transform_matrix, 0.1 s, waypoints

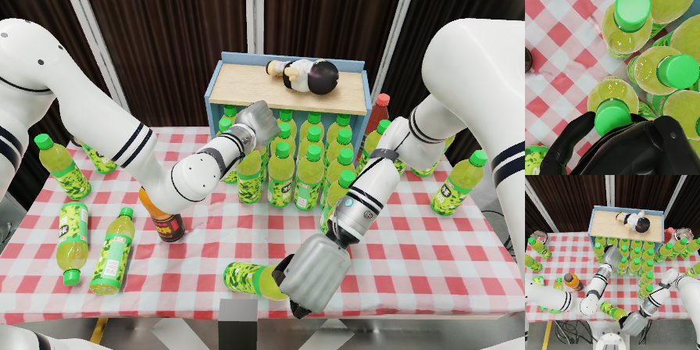R 195 -67 145, 11 -6 -99, -93 35 -12, 29, tips -33 98 110, -52 122 132, -44 85 76, -55 85 59, -71 83 44. L 485 44 210, 14 17 -98, 74 -67 0, 30, tips 27 97 111, 49 122 134, 51 84 90, 60 82 69, 72 87 49. Camera -20 -15 704, 64 3 -76, 5 -100 0
right matrix: -0.351 -0.930 0.110 0.195 -0.936 0.347 -0.060 -0.067 0.017 -0.123 -0.992 0.145; gripper: 0.029; thumb: -0.033 0.098 0.110; index: -0.052 0.122 0.132; middle: -0.044 0.085 0.076; ring: -0.055 0.085 0.059; little: -0.071 0.083 0.044
left matrix: 0.652 0.744 0.143 0.485 0.726 -0.668 0.165 0.044 0.218 -0.004 -0.976 0.210; gripper: 0.030; thumb: 0.027 0.097 0.111; index: 0.049 0.122 0.134; middle: 0.051 0.084 0.090; ring: 0.060 0.082 0.069; little: 0.072 0.087 0.049

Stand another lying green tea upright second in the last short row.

right matrix: -0.574 -0.818 0.050 0.195 -0.817 0.576 0.045 -0.045 -0.065 -0.015 -0.998 0.192; gripper: 0.000
left matrix: 0.659 0.736 0.154 0.485 0.717 -0.677 0.165 0.042 0.225 0.001 -0.974 0.212; gripper: 0.000; thumb: 0.028 0.097 0.111
